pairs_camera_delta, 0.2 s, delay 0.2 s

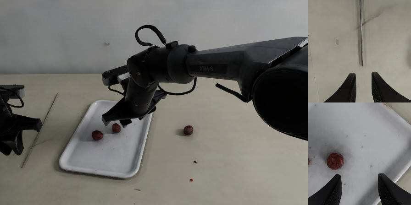R -59 40 588, -23 48 84, 82 -37 43, 43. L -316 101 507, 1 77 64, 100 -3 3, 20. Camera 459, -1 -77 -63

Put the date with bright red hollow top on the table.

R: position x=-31 y=+9 z=-7 rotation rx=-0.6 ry=-5.3 rz=-4.6 grip=+1 | L: position x=+0 y=+0 z=+0 grip=+1
